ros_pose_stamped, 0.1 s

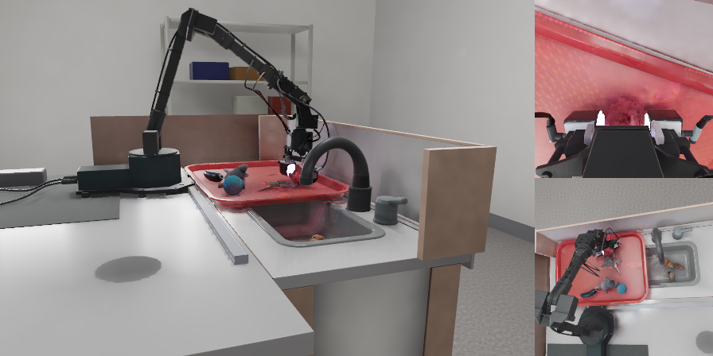R 317 -49 30, -1 0 -100, 38 -93 0, 40. Camera -30 -948 221, 28 94 -20, 96 -29 1
pose: {position: {x: 0.3168, y: -0.0494, z: 0.0304}, orientation: {x: -0.981, y: -0.192, z: 0.005, w: 0.001}}
gripper: {position: 0.0397}

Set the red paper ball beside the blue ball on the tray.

pose: {position: {x: 0.3092, y: -0.0557, z: 0.0720}, orientation: {x: -0.981, y: -0.193, z: 0.001, w: 0.003}}
gripper: {position: 0.0332}
